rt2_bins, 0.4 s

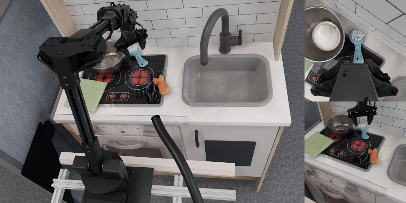R 378 5 149, 18 10 -98, 57 -82 2, 39. Camera -190 -255 764, 52 24 -82, 15 -97 -18

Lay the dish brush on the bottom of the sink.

0 133 122 123 128 126 147 62
